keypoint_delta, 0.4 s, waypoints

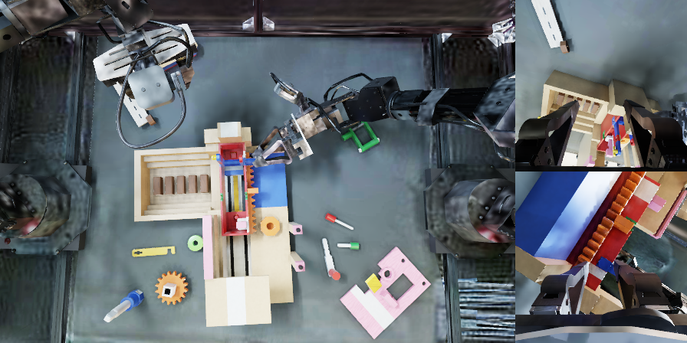R 8 614 107, -88 24 -41, 2 -85 -53, 31. L -160 524 211, 9 96 -26, 92 2 39, 56. Camera 699, 0 99 12, 100 0 0

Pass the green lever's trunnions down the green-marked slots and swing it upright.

R507492510504505495502495495 L457529512499504532498506515
